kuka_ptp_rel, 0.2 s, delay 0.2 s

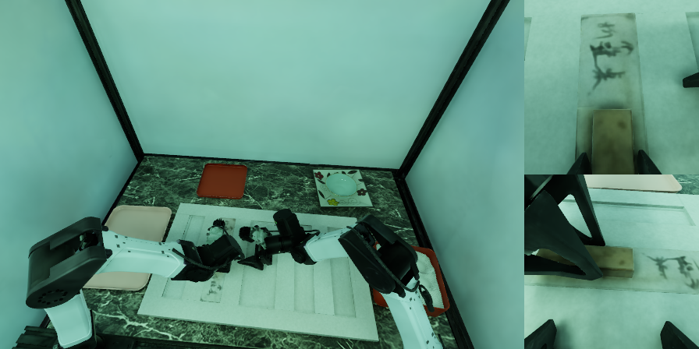R joints 47 132 71 26 -40 -27, 306 54 29, 0 90 -44, 100 2 3, 80. L joints -57 106 54 -12 -32 -47, 286 127 33, 64 -2 -77, -3 -100 0, 39. Camera -111 -31 817, 69 5 -72, 8 -100 1

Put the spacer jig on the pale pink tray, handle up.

R: GRIP(79.7)
L: GRIP(18.3)
